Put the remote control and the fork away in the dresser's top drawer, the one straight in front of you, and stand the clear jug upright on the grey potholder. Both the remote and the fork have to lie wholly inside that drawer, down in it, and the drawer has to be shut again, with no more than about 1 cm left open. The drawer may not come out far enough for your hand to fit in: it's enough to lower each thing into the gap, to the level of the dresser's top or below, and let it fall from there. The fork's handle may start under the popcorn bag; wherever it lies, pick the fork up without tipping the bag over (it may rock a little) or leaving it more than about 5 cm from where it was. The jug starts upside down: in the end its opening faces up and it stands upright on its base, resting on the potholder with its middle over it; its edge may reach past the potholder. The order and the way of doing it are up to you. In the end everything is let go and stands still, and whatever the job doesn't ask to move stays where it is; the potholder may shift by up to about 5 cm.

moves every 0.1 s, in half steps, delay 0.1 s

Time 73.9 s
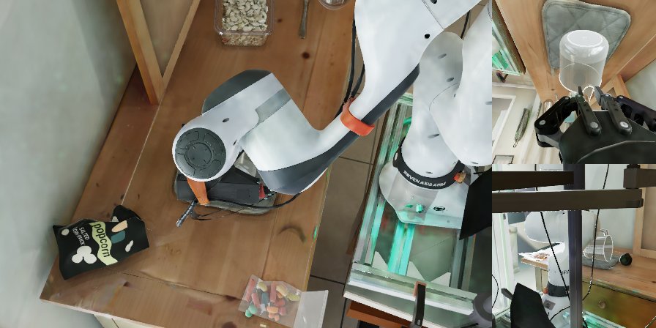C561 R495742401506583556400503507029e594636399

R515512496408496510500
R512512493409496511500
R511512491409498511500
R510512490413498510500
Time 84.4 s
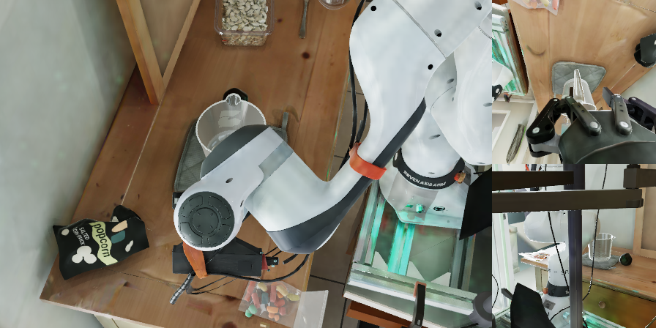C561 R493744366501586550400499503060e586638392

R503506497
R500504497
R499504498
hold
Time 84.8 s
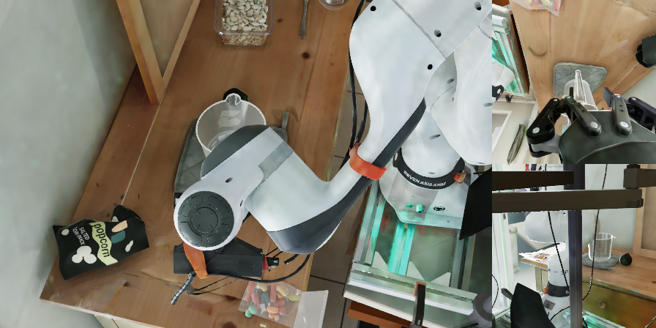C561 R494745366502587550400500504060e586638392

hold
hold
hold
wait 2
R497498497
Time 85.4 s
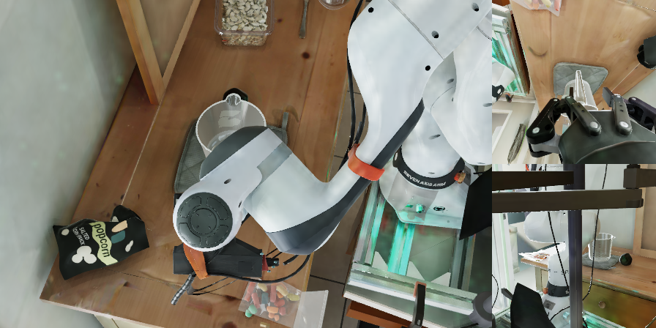C561 R494745366502587550400500504060e585638391

R497496497
R497496497
R499498498
hold
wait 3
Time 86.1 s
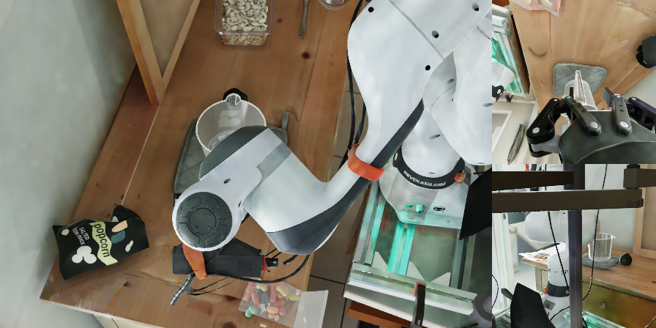C561 R494745365502587550400500504060e585638391

hold
hold
hold
hold
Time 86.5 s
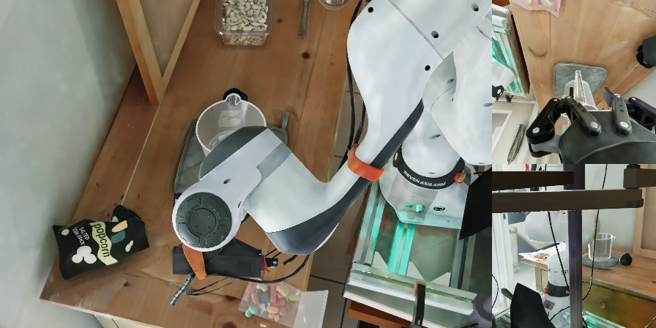C561 R494745365502587550400500504060e585638391

done
